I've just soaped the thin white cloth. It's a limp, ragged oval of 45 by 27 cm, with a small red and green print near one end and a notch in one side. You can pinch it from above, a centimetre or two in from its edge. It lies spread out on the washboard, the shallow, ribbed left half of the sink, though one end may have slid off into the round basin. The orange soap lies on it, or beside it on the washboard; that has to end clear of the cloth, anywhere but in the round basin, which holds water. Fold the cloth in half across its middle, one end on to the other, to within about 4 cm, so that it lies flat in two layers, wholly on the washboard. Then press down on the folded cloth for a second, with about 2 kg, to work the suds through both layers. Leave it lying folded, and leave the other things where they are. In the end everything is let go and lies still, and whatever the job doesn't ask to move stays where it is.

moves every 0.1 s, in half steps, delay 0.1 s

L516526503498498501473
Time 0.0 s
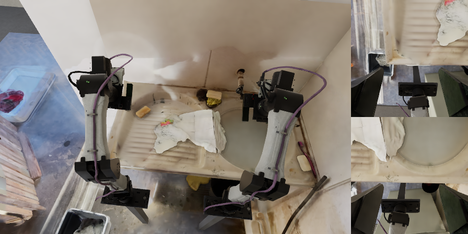C557 R582671358506587549600498491087 L445673371504588548600501492087

L532550507494496500473
L545568510492494501483
L535542512500492500500
L530536515504488501500
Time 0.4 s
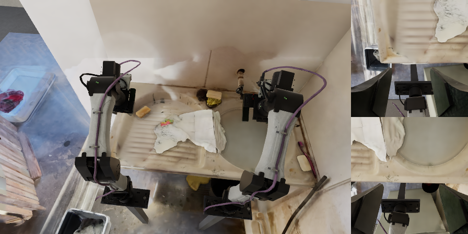C557 R582671358506587549600498491087 L451684372505592540599499490060

L532540515504486501500
L542554514503488501500
L533540512503488501500
L530538515504486501500
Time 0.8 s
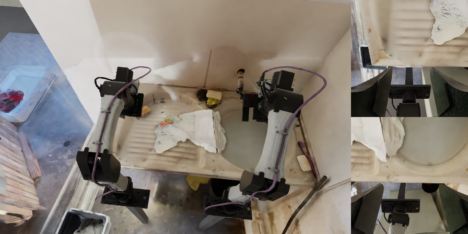C557 R582671358506587549600498491087 L458694372503593536600500492060

L531542519504486501500
L542562518498486501500
L532548515498488501500
L533554519498488501500
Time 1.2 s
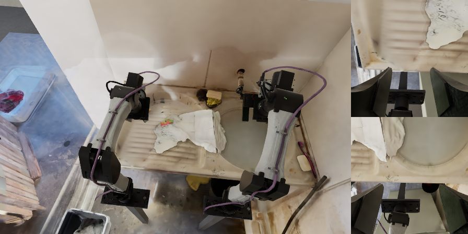C557 R582671358506587549600498491087 L463702374502593535600500495060

L536562520496488501500
L544574519494488502500
L535560516494488502500
L535558516496488501500
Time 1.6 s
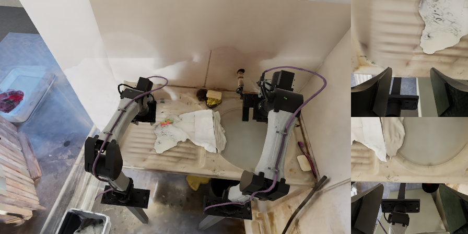C557 R582671358506587549600498491087 L470712375501595531600500498060

L537560517496488501500
L541570516494488502500
L533562512494490502500
L528554510494488502500
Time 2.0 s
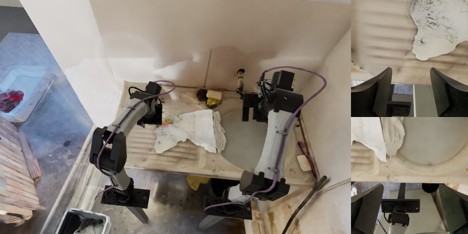C557 R582671358506587549600498491087 L476722377500596528600500501060

L524542509496490501500
L521542508497490503500
L518540505497492503500
L513534502495492504500
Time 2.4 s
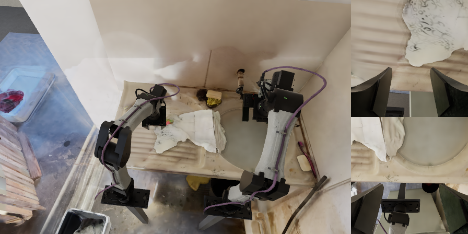C557 R582671358506587549600498491087 L480727379500596527600499504060

L511530501497494503500
L508526499497494503500
L508524499497496503500
L508526498495496504500
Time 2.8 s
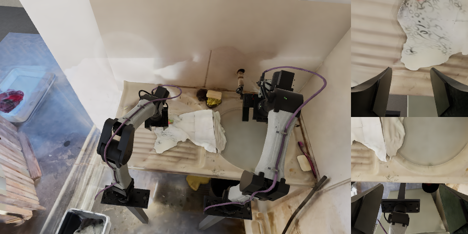C557 R582671358506587549600498491087 L482730380500596527600499505060

L507528496493496504500
L504522494496496506500
L503516495496496506500
L499510496497496505500
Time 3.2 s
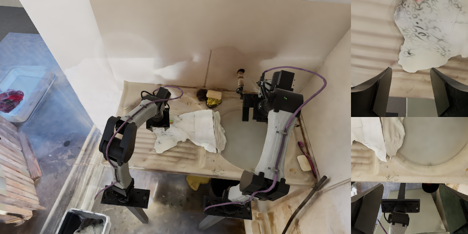C557 R582671358506587549600498491087 L483732380500597526600499506060

L496510495497496505500
L496508495497496505500
L496508495497498505500
L496508495
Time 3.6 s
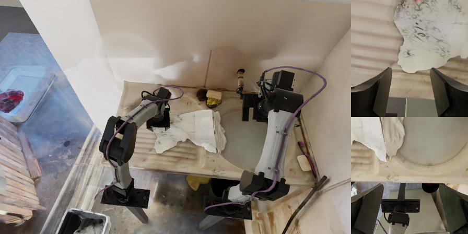C557 R582671358506587549600498491087 L483732380499597526600500507060

L496506495
L496504495
L498502494
L498502494
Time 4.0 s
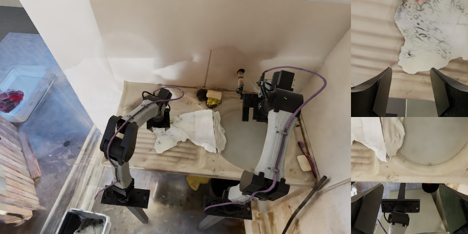C557 R582671358506587549600498491087 L483733380497597526600501507060

L498502494
L498502494
L499502496
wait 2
L498526513491504499500
L494552527485506499500
L495548529487506498500
L498544539489510493500
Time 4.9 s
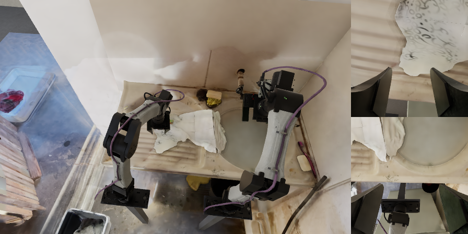C557 R582671358506587549600498491087 L482742379493599516600506506060

L503532547494512489500
L508526550496512489500
L509530539501510489500
L509524529503508491500
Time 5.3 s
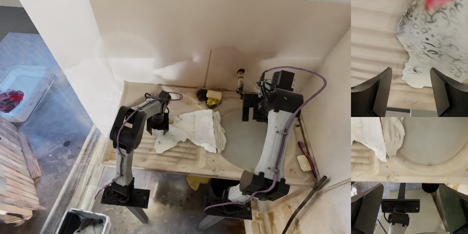C557 R582671358506587549600498491087 L481749383494599511600506503060

L511520526505506490500
L507516521503504491500
L505520515501504491500
L504520511501504491500
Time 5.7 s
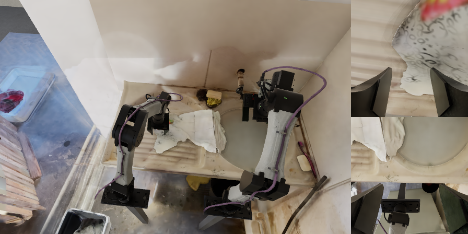C557 R582671358506587549600498491087 L482752385495599512600504502060

L501522510502504493500
L500522506500504494500
L501522508500502494500
L501522508500502494500
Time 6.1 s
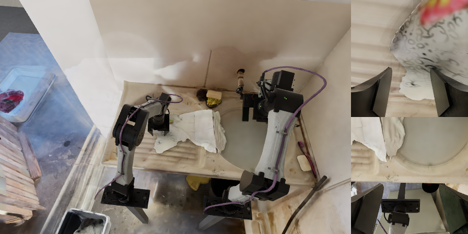C557 R582671358506587549600498491087 L482754385495599512600504502060

L501518508500502494500
L501512508500502494500
L501506508500502494500
L500506506500502494500
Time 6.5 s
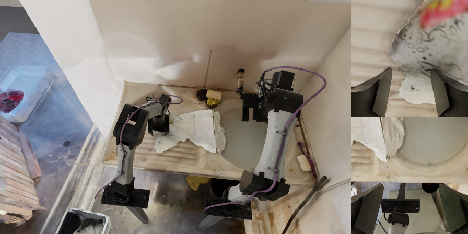C557 R582671358506587549600498491087 L482756385496599513600504502060

L499506504500502494500
L499506504500502494500
L499504504
L499504504
hold
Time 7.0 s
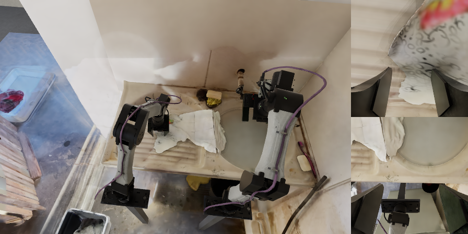C557 R582671358506587549600498491087 L482756385498599513600502502060

hold
hold
hold
L499506496498500501500
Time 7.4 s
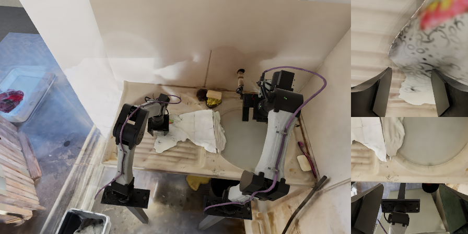C557 R582671358506587549600498491087 L482757386499599513600501501060

L497512490496500501500
L496518487494500502500
L493522483493500504500
L493520483493500504460
L494520483493500504460
L490518482492500507460
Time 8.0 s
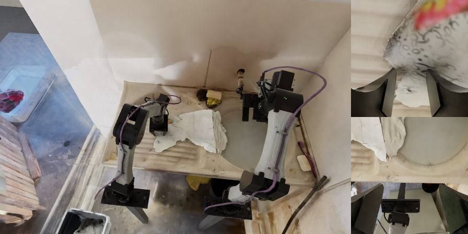C557 R582671358506587549600498491087 L482757387501599514600499501024

L494520477490500508476
L496522476489500506484
L501522477491500505491
L501520477490500503491
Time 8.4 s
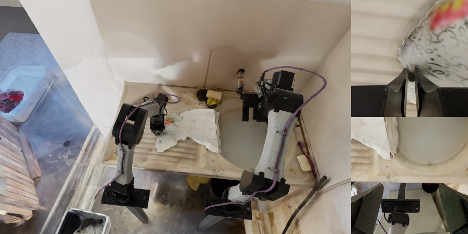C557 R582671358506587549600498491087 L480757387499599514600501501010

L501520477490500503491
L501520477490500503491
L501520477491498505491
L503500484494498502491
L506480494498498501491
L508456493
L507432496
L504408492
L503388491
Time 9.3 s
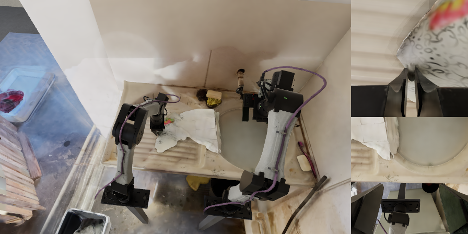C557 R582671358506587549600498491087 L480755386499599511600501501010

L495376485504496499491
L488370477504492499491
L481374466504490499491
L474380458503486501491
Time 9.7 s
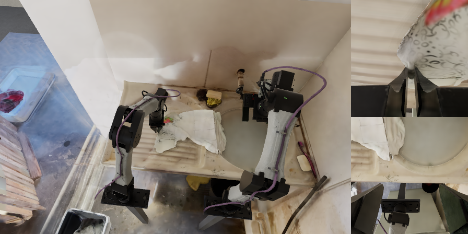C557 R582671358506587549600498491087 L480743384500599512600500501009

L462384455501482502491
L454388454501480502491
L442396458501482502491
L437400462503484501491
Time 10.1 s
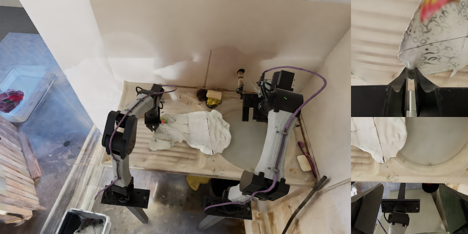C557 R582671358506587549600498491087 L474731379499599511600500507009

L437410468504486501492
L443420472503492501492
L450430476
L470440480
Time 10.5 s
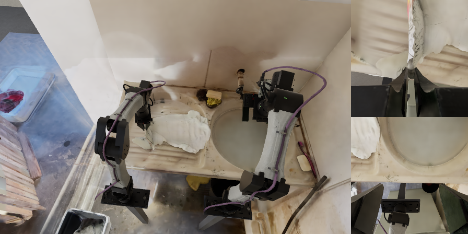C557 R582671358506587549600498491087 L464725377498599510599501515009

L475442483504502501492
L479440486506502500492
L477440487508500499492
L477440488508500499492
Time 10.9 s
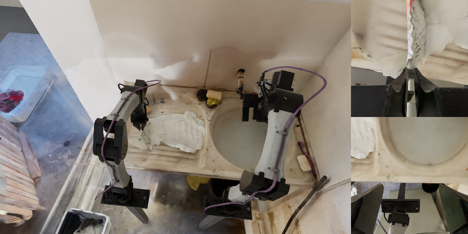C557 R582671358506587549600498491087 L460723376497600509599502515009

L481442487508502499492
L484444488508502499492
L484444488508502499492
L486444488508502499492
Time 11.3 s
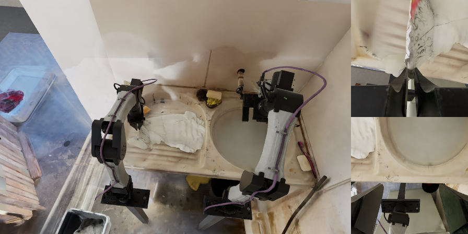C557 R582671358506587549600498491087 L457722376497600509599502515009

L490446489508502499492
L496448489508502499492
L501450489506502500492
L501450489506502500492
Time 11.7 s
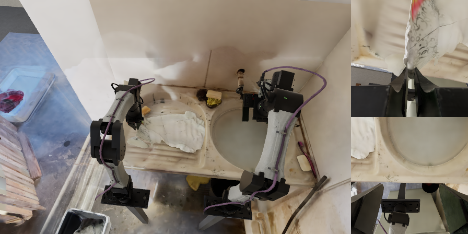C557 R582671358506587549600498491087 L456721375497599510599502515009

L501450489506500500492
L501454489506500500492
L501460489506500498492
L501474491
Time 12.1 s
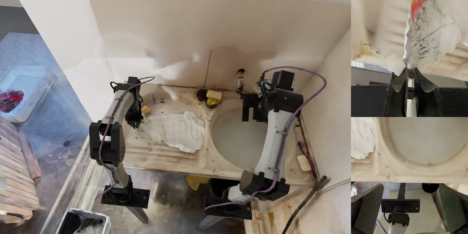C557 R582671358506587549600498491087 L456716375497599513599501515009

L500490494
hold
L503504501
L501504504
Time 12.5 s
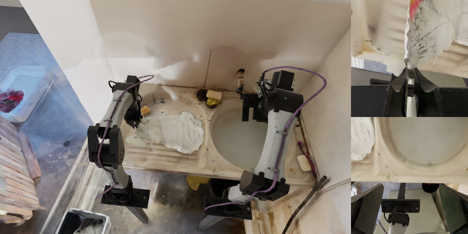C557 R582671358506587549600498491087 L456715374497599513599501515009

L501504504
L501504504
L501504504
L499504504
L499504503
L499504504
L499504503
L484504528501508502492
L471506552501514502492
L458508572500520500492
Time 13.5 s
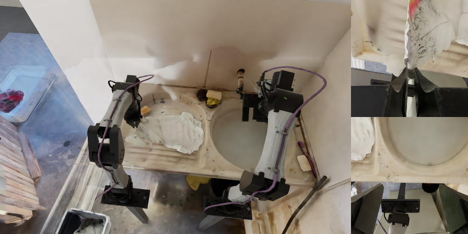C557 R582671358506587549600498491087 L455714377498599513599501513009

L452510572498524501492
L456510565498524501492
L465508553498524501492
L473508540496522501492
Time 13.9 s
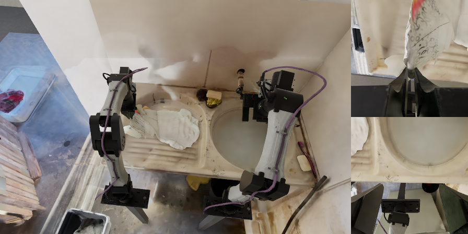C557 R582671358506587549600498491087 L447715390499599515600501503009

L483508520494516500492
L486508515494512500492
L487508511494510500492
L485508513494508500492
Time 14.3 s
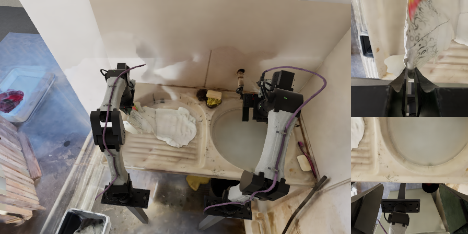C557 R582671358506587549600498491087 L445715395500599516600501496009

L487510513494508500492
L489512510494506500492
L490510509494506500492
L490510508494506500492
